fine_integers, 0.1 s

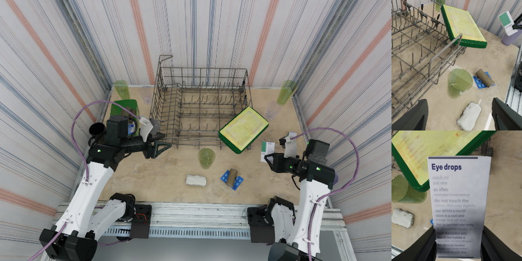R 185 -275 208, 58 41 -70, 18 -91 -38, 36. L 213 133 281, 37 -83 -42, -82 -50 27, 57. Camera -165 10 952, 54 1 -84, 2 -100 0
18499,-27472,20795,-25608,-645,-8913,3615,21267,13332,28062,19797,-9014,10425,5709

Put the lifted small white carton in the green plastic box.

18585,-25368,24854,-23549,-994,-10690,3344,20489,9501,31862,17366,-10050,11606,5676
